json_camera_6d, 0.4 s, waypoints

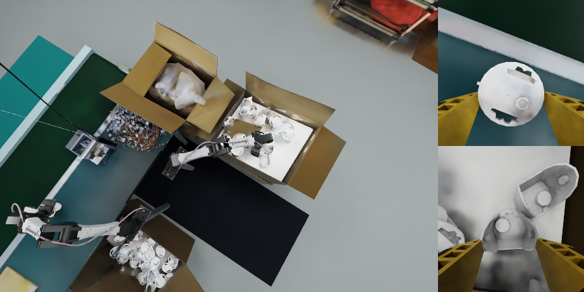R 289 23 1367, 30 31 90, -44 88 -16, 76. L -1032 396 1167, -36 6 93, 21 -97 15, 93. Camera 1267, 0 -16 -99
{"right": {"position": [0.289, 0.023, 1.367], "rotation": [0.846, 0.351, -0.402, -0.443, 0.882, -0.161], "gripper": 0.076}, "left": {"position": [-1.032, 0.396, 1.167], "rotation": [-0.908, -0.245, -0.340, 0.206, -0.967, 0.147], "gripper": 0.093}}

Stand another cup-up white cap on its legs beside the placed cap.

{"right": {"position": [0.296, 0.002, 1.254], "rotation": [0.806, 0.343, -0.482, -0.440, 0.893, -0.101], "gripper": 0.070}, "left": {"position": [-1.028, 0.389, 1.110], "rotation": [-0.908, -0.241, -0.342, 0.211, -0.970, 0.122], "gripper": 0.094}}
